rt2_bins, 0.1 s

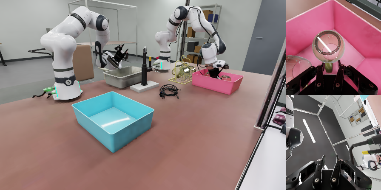R 13 -41 298, 79 -10 61, 59 40 -70, 44. L 639 399 19, 30 32 -90, 75 -66 2, 46. Camera 990 -823 429, -64 65 -40, 71 70 1

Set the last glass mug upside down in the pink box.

0 128 128 128 128 128 128 127 127 127 132 128 128 128 122
